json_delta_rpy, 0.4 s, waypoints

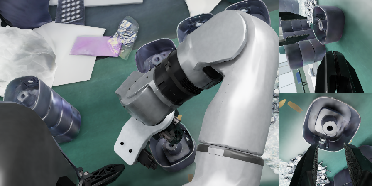R 205 -60 76, 1 0 -100, 76 65 1, 32. L 157 48 67, 42 -78 -47, -22 41 -89, 0. Camera -48 -193 702, 47 25 -84, -9 -94 -33

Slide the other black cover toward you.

{"right": {"position": {"x": -3.2, "y": -11.9, "z": 0.5}, "rotation": {"roll": 0.5, "pitch": 1.3, "yaw": 57.5}, "grip": 0.38}, "left": {"position": {"x": 0.1, "y": -0.2, "z": -0.1}}}
